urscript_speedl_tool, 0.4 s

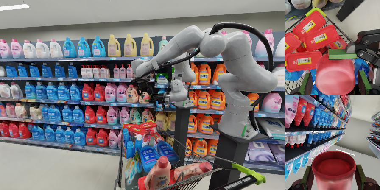R 41 240 881, -91 18 38, -32 30 -90, 68. L 39 228 879, 28 93 25, 91 -17 -38, 73. Camera 1394, 0 23 97, 100 0 0

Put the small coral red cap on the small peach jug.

speedl(in_tool([0.000, 0.001, 0.000, 0.00, 0.00, 0.00]), a=5) # right
rq_move(172) # right
speedl(in_tool([0.001, 0.001, -0.016, 0.00, 0.00, 0.00]), a=5) # left
rq_move(44) # left
